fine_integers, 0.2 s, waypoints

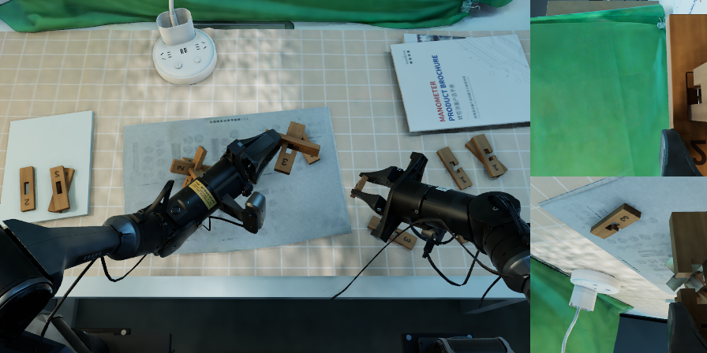R 262 -159 139, 48 60 -65, -86 46 -21, 25. L 314 -4 187, 69 -72 -6, -5 3 -100, 24. Camera -21 -4 855, 38 1 -92, 2 -100 0
26220,-15864,13903,-12683,19128,3255,2455,31367,-401,18713,-7481,18318,-17350,2418

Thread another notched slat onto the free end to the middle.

26534,-13281,17667,-10023,19528,5495,0,31372,-403,18726,-7481,18317,-17350,0
